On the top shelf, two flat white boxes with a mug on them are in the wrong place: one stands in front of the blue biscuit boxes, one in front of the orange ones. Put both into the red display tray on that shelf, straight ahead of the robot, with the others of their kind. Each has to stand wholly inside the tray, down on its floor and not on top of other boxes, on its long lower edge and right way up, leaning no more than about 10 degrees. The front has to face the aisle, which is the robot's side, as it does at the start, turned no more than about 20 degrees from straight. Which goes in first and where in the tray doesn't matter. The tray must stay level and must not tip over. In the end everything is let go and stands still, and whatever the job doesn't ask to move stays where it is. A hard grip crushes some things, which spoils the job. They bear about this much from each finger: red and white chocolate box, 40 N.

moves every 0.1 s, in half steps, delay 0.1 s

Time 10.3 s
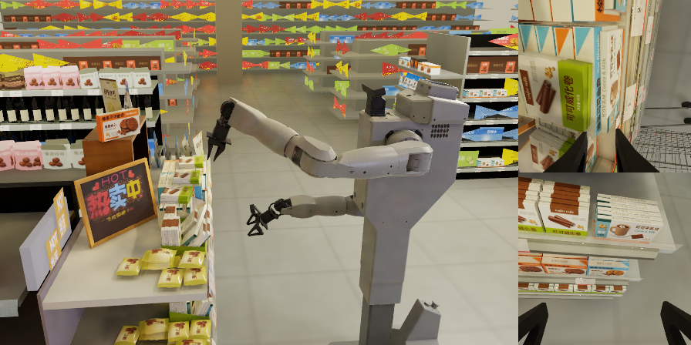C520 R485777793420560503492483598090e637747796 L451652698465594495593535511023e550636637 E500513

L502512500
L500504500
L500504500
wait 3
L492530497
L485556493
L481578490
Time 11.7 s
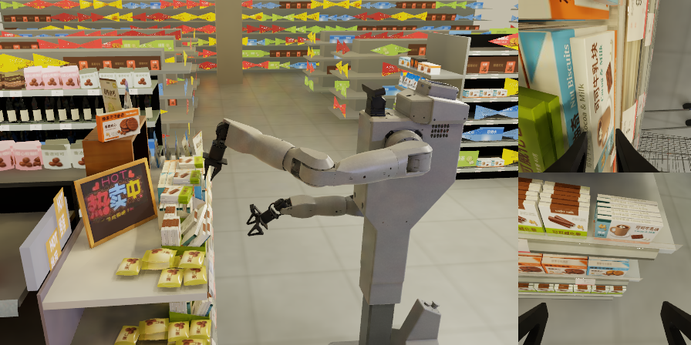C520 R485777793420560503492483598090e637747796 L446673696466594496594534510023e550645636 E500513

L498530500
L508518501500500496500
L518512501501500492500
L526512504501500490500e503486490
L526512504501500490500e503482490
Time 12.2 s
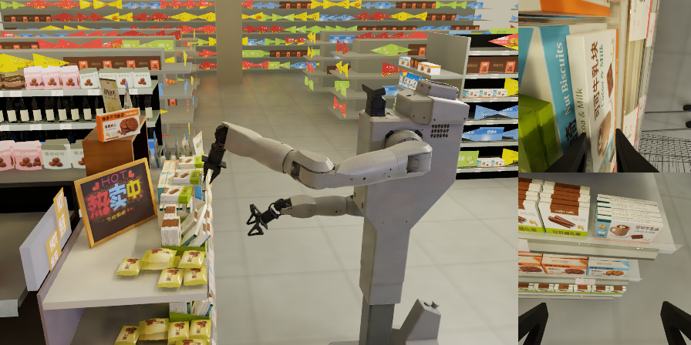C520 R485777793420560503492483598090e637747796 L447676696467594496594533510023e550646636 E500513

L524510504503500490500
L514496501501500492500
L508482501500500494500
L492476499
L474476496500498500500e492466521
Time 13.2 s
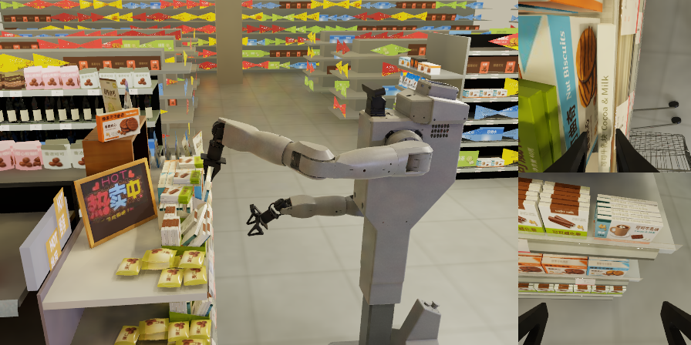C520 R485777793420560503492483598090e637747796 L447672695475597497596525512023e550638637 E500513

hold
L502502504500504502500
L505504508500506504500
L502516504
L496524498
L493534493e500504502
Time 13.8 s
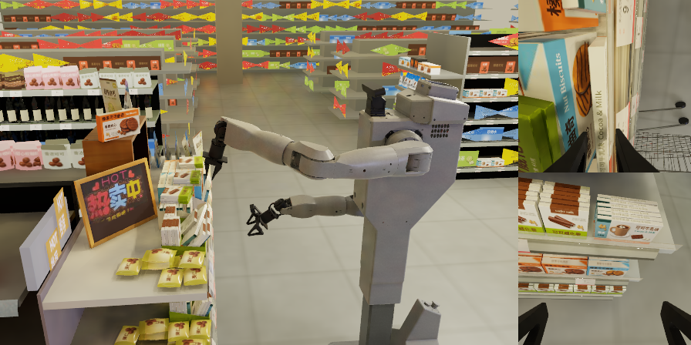C520 R485777793420560503492483598090e637747796 L448672698472596498596528508023e550639637 E500513

L492536495e500502502
L498522496500498498494
L496504496500498500494
L498500498500500500489
L498500498500500500492
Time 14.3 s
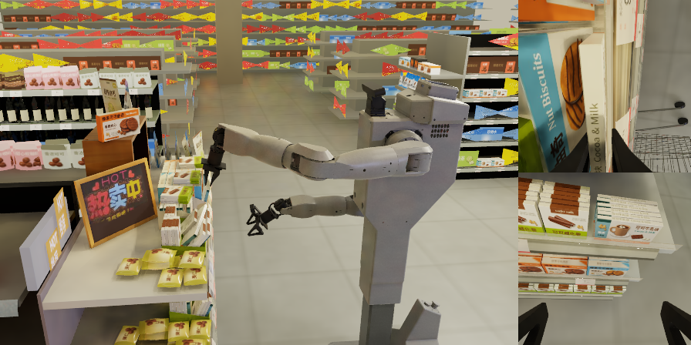C520 R485777793420560503492483598090e637747796 L447678697473596497596527508013e550639637 E500513

L500500496500500500493
L500500496
L504482498
L510466501
L512446501498498498500e502456498
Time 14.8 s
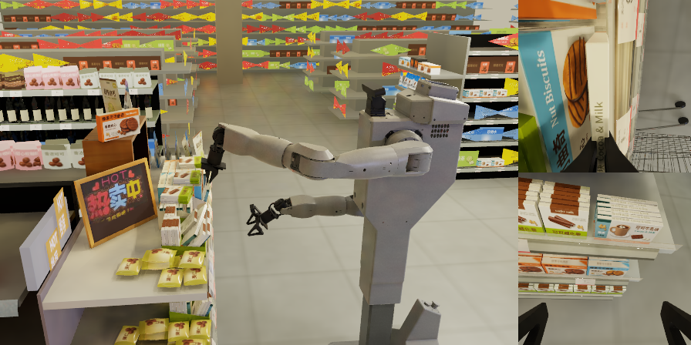C520 R485777793420560503492483598090e637747796 L447676697473596497596527508005e550637637 E500513

L512434503498498496507e502444506
L510434477496498494500
L506444450495498492500
L501468410493498491500
L502486380493496489500
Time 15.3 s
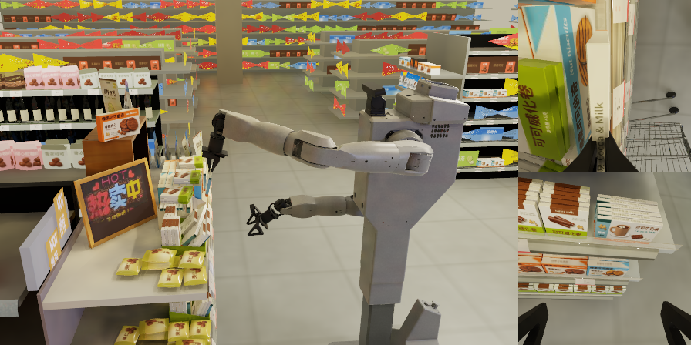C520 R485777793420560503492483598090e637747796 L450663688481598492598520507006e552628634 E500513

L505494360495494488500
L502492352495492490500
L498492377496494494500
L493496407498496496500
L493502437
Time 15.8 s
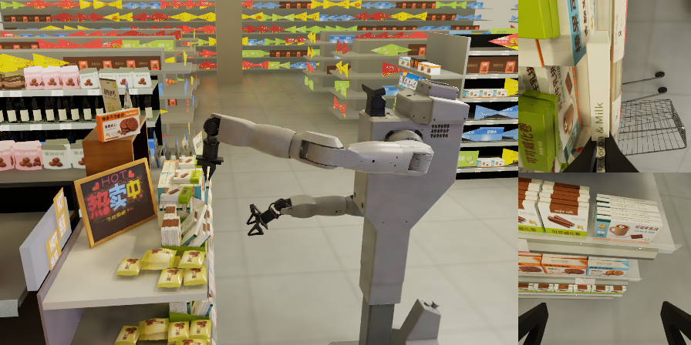C520 R485777793420560503492483598090e637747797 L450662659488599489599513511006e555626627 E500513

L493506461
L497506484
L500506496
L500506500
L500506500
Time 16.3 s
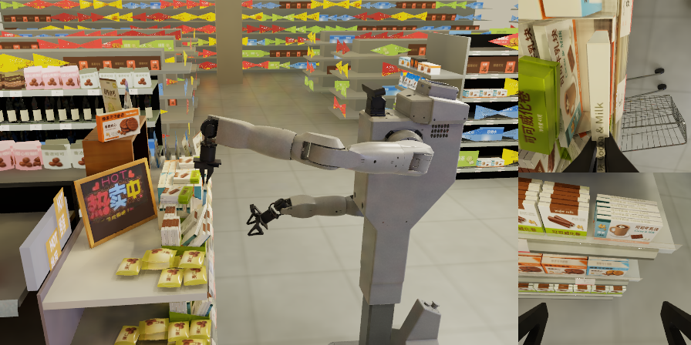C520 R485777793420560503492483598090e637747797 L449662654489599488599512511006e556627626 E500513

L500504500
L500506500
L500504500
hold
L492524499494502498500
L484544499490504497500
L488542505490504497500
L493534511494504500500
L496514520
L496502524
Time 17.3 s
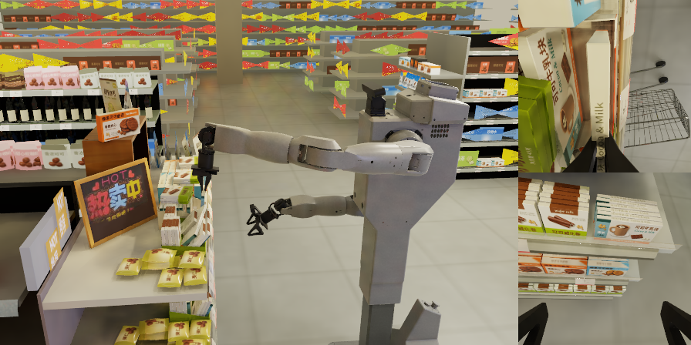C520 R485777793420560503492483598090e637747797 L447670655491598484599511508006e554629629 E500513

L497500518502500500500
L497502512506502500500
L498508502512502501500e500522494
L498512496516502499500
L497524490518502499500
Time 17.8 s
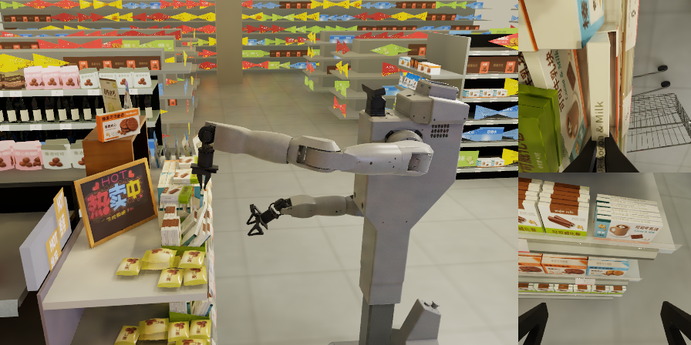C520 R485777793420560503492483598090e637747797 L446669658489599489599512507006e553631630 E500513

L495530486518500497500
L487528485510498497500
L483524489504498496500
L481518490500498496500
L488512499
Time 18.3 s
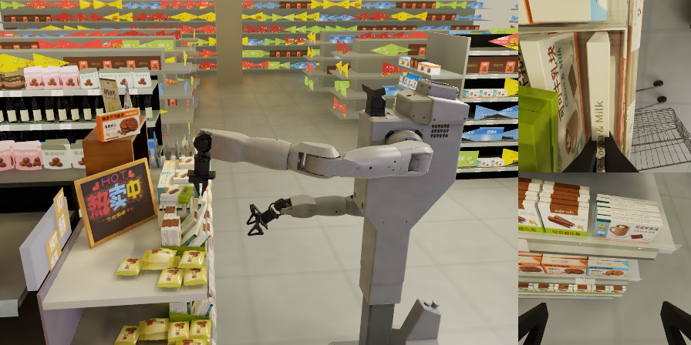C520 R485777793420560503492483598090e637747797 L444675654492600498599508509006e553635630 E500513

L490510499
L490512499500500496500
L488512499
L490508501
L496512502
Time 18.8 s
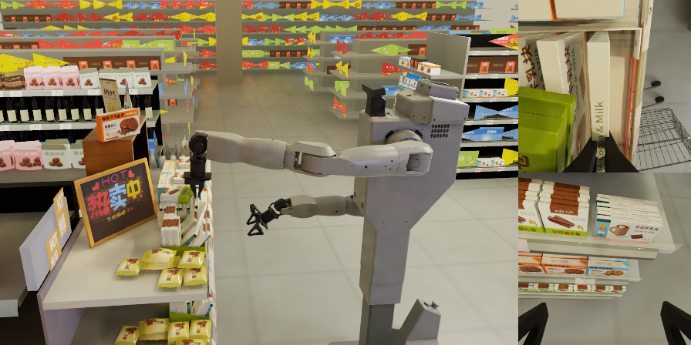C520 R485777793420560503492483598090e637747797 L441676654494600498599506509006e550636635 E500513

L500514500
L500512500
L500506500
L500506502
L500506500
L500506500
L500506500
L500504500
L500506500
L500504502
L500504502
L500504500
L500504500
L500504500
L500504500
hold
L500502500500500498514
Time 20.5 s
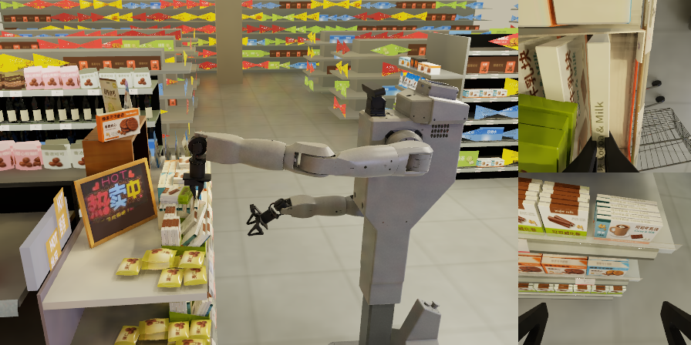C520 R485777793420560503492483598090e637747797 L441677654494600498599506509006e550637636 E500513

L500502500500500498512
L500498498500500500508
L500490500
L498468498
L498452500
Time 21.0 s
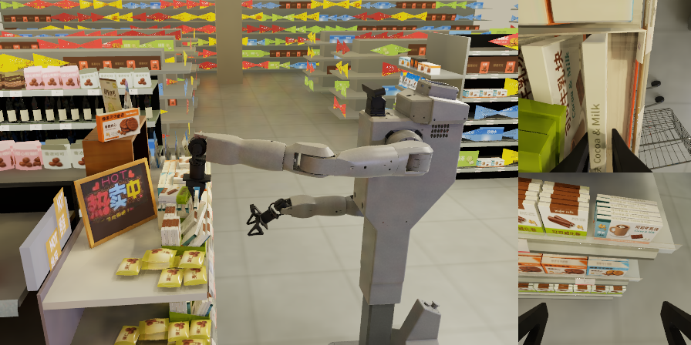C520 R485777793420560503492483598090e637747797 L441678654495600498599506509017e550636636 E500513

L502432504500500500506
L503420512500500502506
L526424548499500508500
L552436578499500514500
L553454617501502516500e528470448
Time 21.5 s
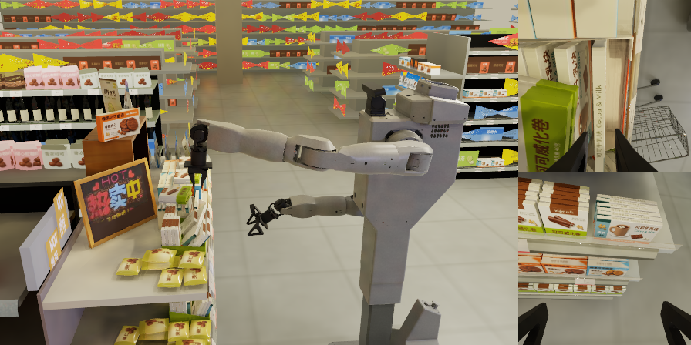C520 R485777793420560503492483598090e637747797 L445664663491600497599509509022e551630636 E500513

L538462621501500516500e514472479
L514474630499500514500
L495484634499500512500
L490494652497502510500
L491498658497504510500
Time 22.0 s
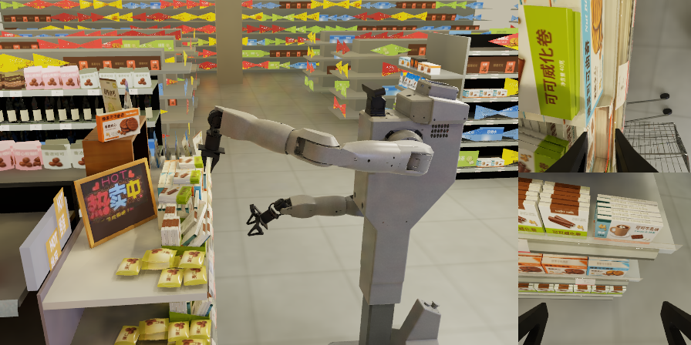C520 R484777793420560503492483598090e637747796 L448659691479598497597521512022e551626638 E500513

L490498654499504510500
L490496646499502510500
L489498640497500510500
L491498642497500510500
L494498628499502508500
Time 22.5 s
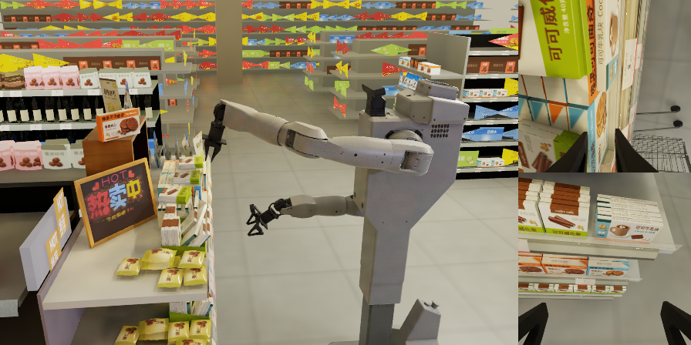C520 R484777793420560503492483598090e637747796 L445659726470595496595530511022e545626660 E500513

L497498610499502508500
L496498570
L496496544
L495494514
L498494502
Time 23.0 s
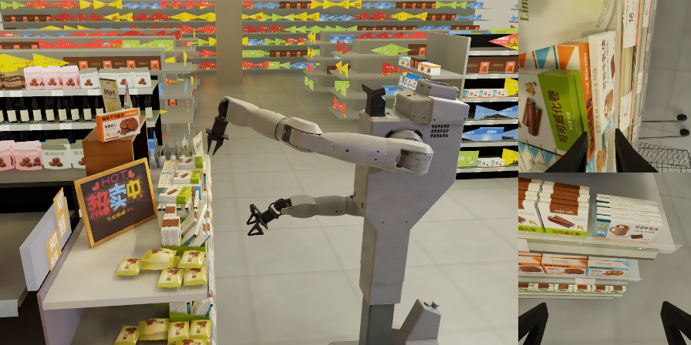C520 R485777793420560503492483598090e637747796 L445660744467594496594533509022e543626675 E500513

L498496498
L498496500
L498494500
L498494498
L500496498
hold
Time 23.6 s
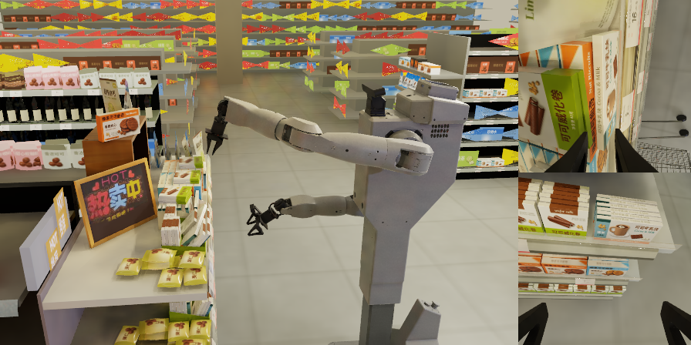C520 R485777793420560503492483598090e637747796 L445659744467594496594533510022e543627675 E500513

hold
L494530494
L489558487
L491556487500500500500
L493562489
L489560493
L488556497
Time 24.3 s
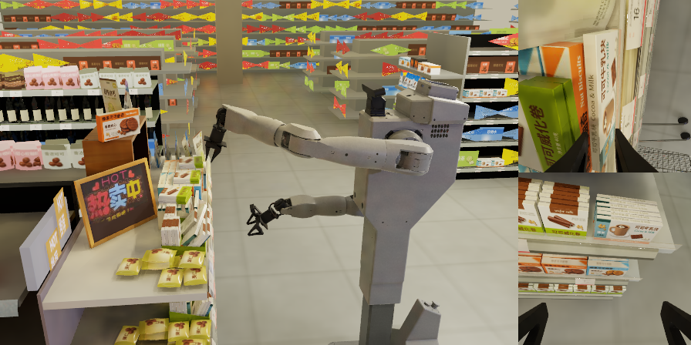C520 R485777793420560503492483598090e637747796 L442670742466594496594534510022e542633674 E500513

L490552497
L500538498
L508520501500502496500
L520508502501502492500
L526508506503500488500
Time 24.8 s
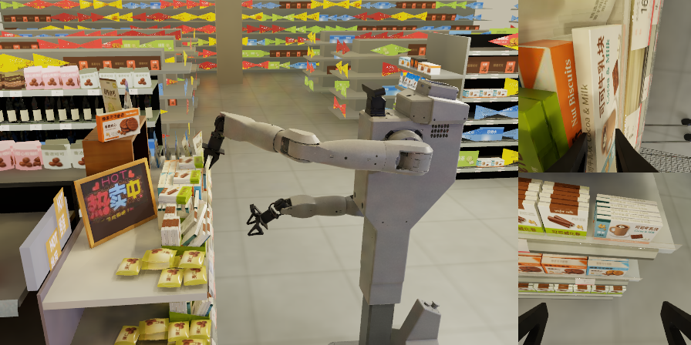C520 R485777793420560503492483598090e637747796 L441675741467594496594534510022e542636674 E500513

L526508506503500490500
L522508506501500492500
L514492503501500492500
L506474500500500494500
L498472498
